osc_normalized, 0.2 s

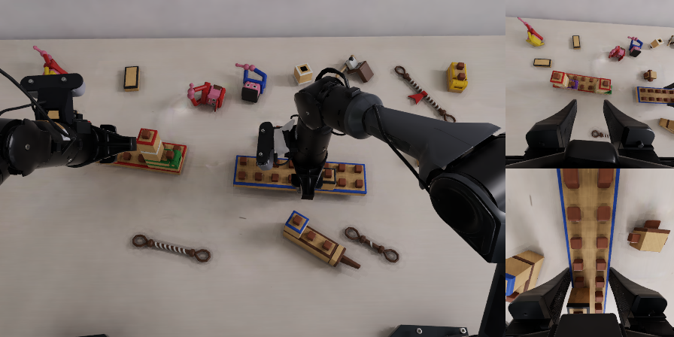R 336 -99 38, 0 -1 -100, 99 -11 0, 63. L 326 241 176, 53 -11 -84, -7 -99 8, 46. Camera -4 8 698, 47 -1 -88, -2 -100 0

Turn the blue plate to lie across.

[-0.007, -0.004, -0.008, 0.000, 0.000, 0.000, 0.56, -0.001, -0.003, 0.000, 0.010, 0.004, -0.001, 0.06]
